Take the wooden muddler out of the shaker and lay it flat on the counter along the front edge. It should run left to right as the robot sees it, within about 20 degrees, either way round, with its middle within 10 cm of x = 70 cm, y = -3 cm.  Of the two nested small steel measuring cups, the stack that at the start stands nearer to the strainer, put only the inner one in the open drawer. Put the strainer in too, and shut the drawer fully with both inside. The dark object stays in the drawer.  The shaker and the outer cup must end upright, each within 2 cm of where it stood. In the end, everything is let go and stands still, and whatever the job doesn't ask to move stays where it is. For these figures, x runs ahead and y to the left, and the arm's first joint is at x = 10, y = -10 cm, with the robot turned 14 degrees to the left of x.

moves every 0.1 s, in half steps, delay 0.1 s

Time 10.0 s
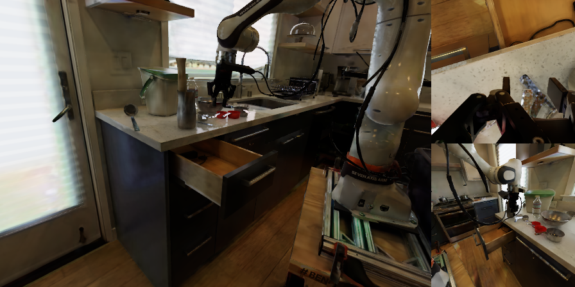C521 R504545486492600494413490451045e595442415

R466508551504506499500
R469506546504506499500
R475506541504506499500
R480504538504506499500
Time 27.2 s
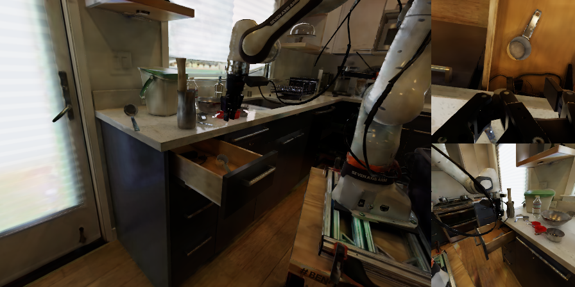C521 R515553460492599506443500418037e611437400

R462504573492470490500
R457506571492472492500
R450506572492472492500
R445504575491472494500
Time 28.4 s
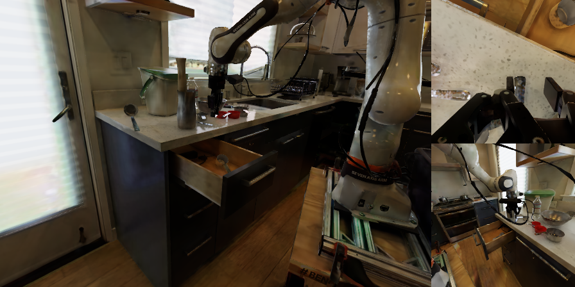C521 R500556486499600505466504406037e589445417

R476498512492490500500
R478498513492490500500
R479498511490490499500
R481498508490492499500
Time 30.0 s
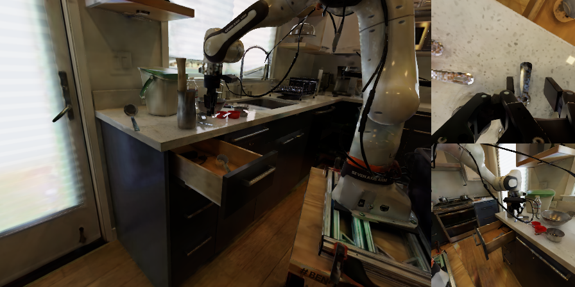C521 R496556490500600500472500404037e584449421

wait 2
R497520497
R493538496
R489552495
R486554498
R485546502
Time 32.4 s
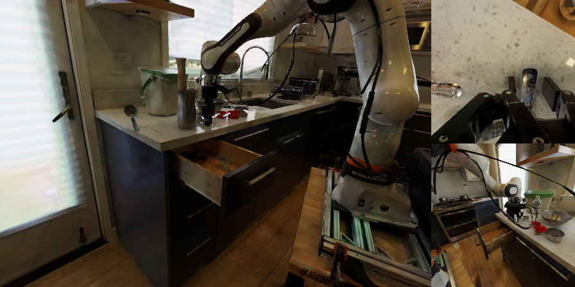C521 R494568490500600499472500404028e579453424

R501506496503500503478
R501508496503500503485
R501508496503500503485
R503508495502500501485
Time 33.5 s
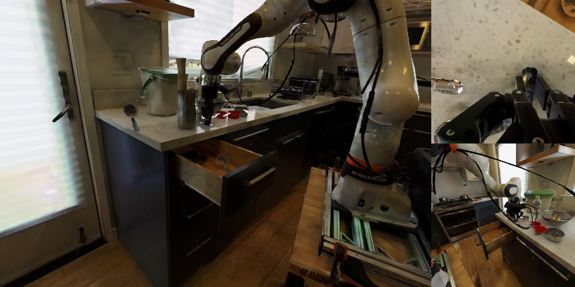C521 R493567490499600500472500404016e580452424

R499492479492522516490
R501492473489524520490
R501492471489524520490
R501492471490522516490
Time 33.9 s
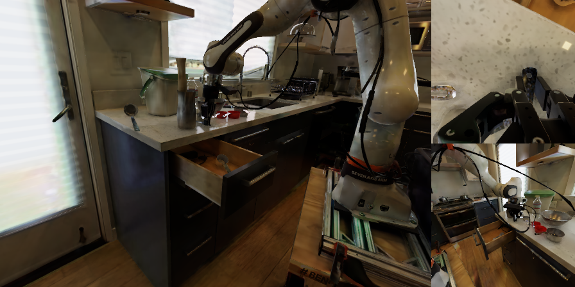C521 R492567488490599497464494407016e581451423

R503492472492520514490
R501492473492520514490
R502492476493518513490
R504492478493516511490
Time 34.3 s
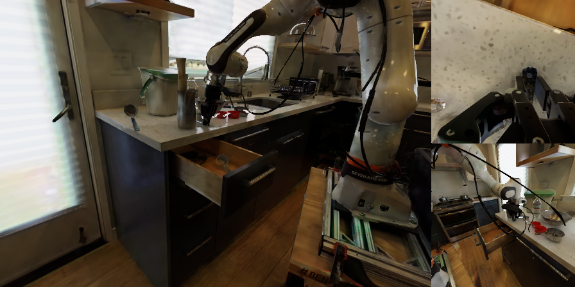C521 R491567485481598494457486411016e584449422

R503492480494514509490
R504492485497510505490
R505494489497506503490
R504494491
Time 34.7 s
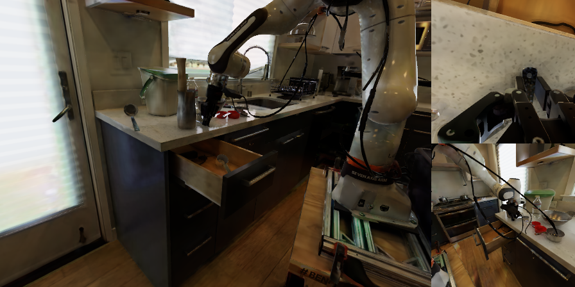C521 R491566484477597493453483413016e585448421

R504494493
R503494495
R505494495
R505494497
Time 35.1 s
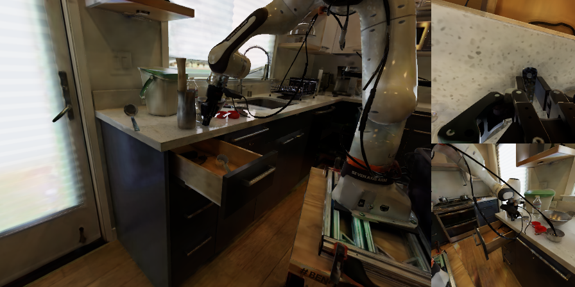C521 R491566483477597493452482414016e585448421

R503494497
R502494499
R500494500
R498494501
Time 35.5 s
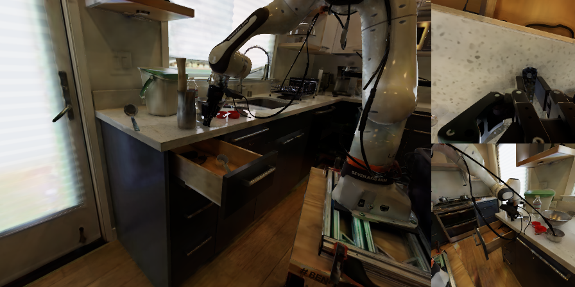C521 R491566482477597492452482414016e586448421

R497494503
R498496501
R498496501
hold
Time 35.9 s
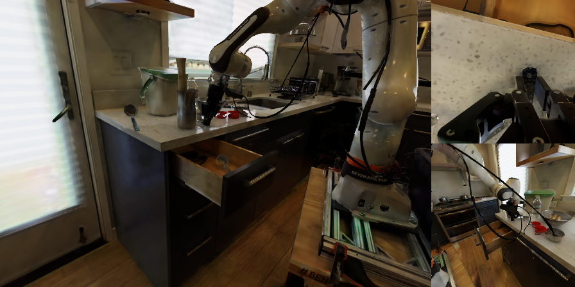C521 R491566482476597493452482415016e586447420

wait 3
R499472502
R499442502
R531426508503504497490
R564418515504506491490
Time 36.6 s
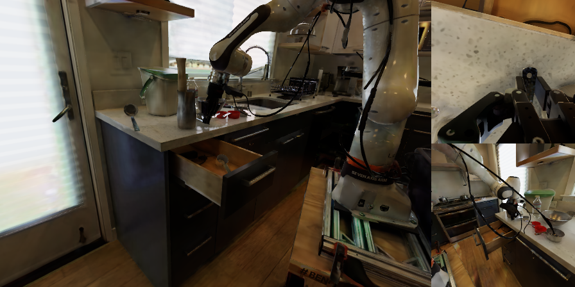C521 R491562483475597493451481415016e588446419

R591442501505506487490
R606468482506506485490
R611490463506506485490
R586500463505504487490
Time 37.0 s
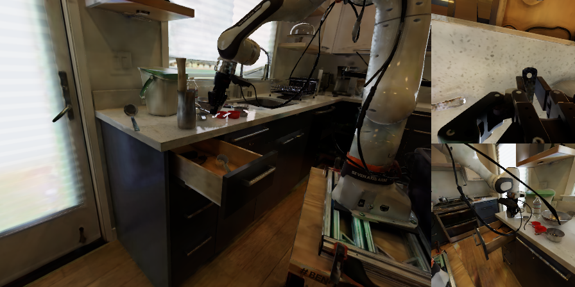C521 R500553484479598496447485416016e595442414

R577502450505502489490
R571500440506502491490
R571502427506502491490
R553500439508502494490
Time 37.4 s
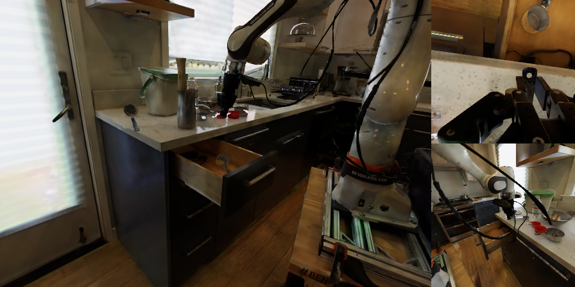C521 R511553477484599497445489417016e603439408

R540498432508502494490
R532500424507502496490
R529502412507502496490
R522502431507500496490
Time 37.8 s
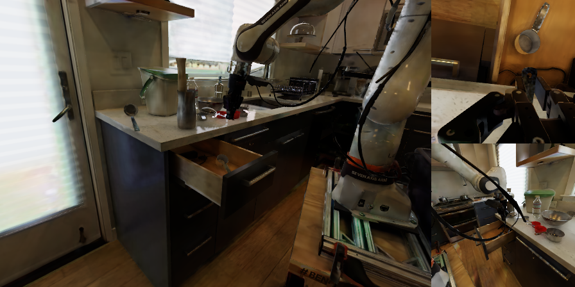C521 R517554466488599499443492418016e609437402

R517500428509500498490
R509500424509500498490
R506502415507502498490
R504502431507500498490
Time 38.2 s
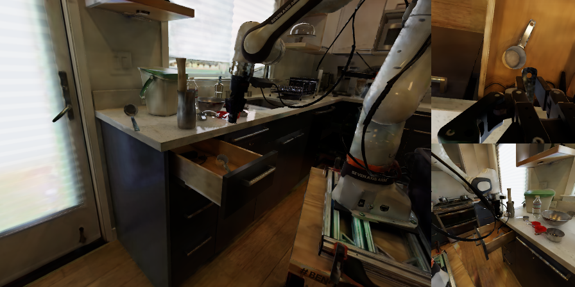C521 R519554454490599501443495418016e614436396

R504502431507500498490
R502504428507500498490
R501506418507502498490
R501504434507500498490
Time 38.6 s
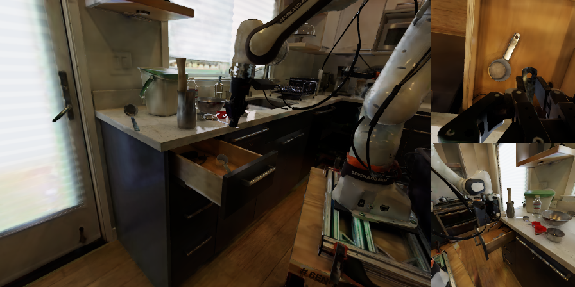C521 R519555442492600502442497419016e617436392

R502520438506500500490
R502536443504500499490
R502552436504502499490
R498542452
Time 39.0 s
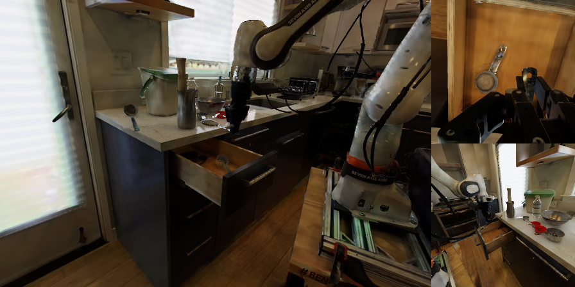C521 R519559432493600503441499419016e619436390

R494556469
R491572485
R489592493502498499490
R489580495
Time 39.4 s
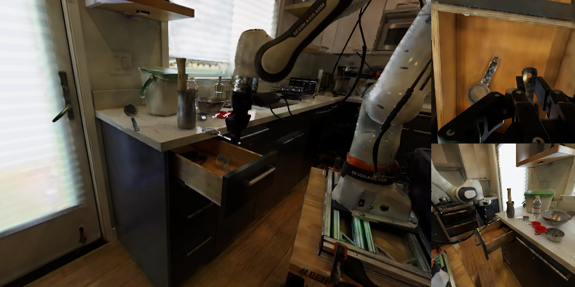C521 R520566426493600505440500420016e616437390

R488586497
R485588500
R486598505499498498490
R489582503
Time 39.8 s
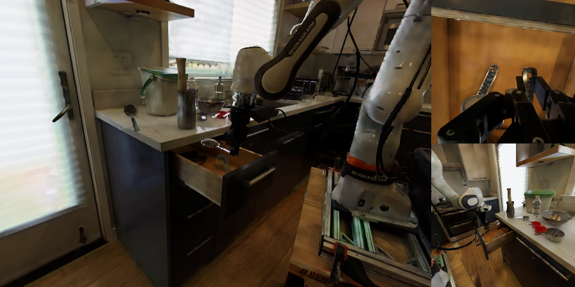C521 R520578425494600505440501420016e607437396

R487586503
R484584504
R483582504
R483572504
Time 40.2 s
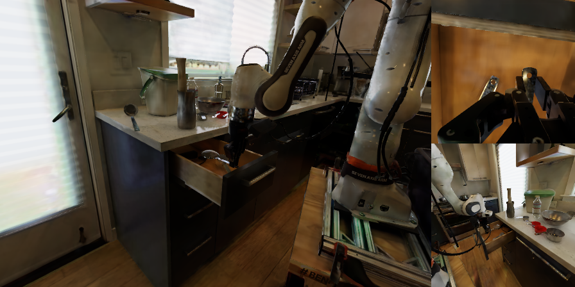C521 R520589425495600505440501420016e598439402

R481564508497498497490
R481554510
R481548510
R481542510
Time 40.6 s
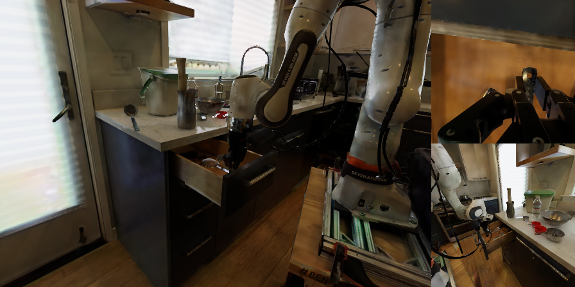C521 R520597425497600503441501420016e590442408

R483538508499500498490
R484534506
R483532504
R483532504
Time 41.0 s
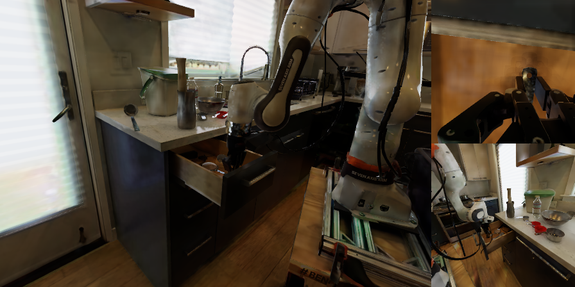C521 R520601425498600502440501420016e586445411

R485530502
R486524505
R486518505
R486514505
